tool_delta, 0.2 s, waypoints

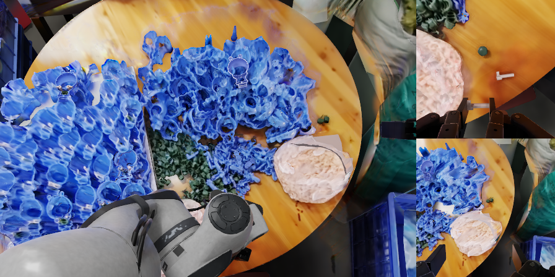R 366 555 295, -3 88 48, 100 2 4, 88. L 31 887 123, 0 100 -3, 93 -1 -36, 31. Camera 965, 0 90 44, 100 0 0

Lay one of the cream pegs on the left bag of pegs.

L490411481502501544469
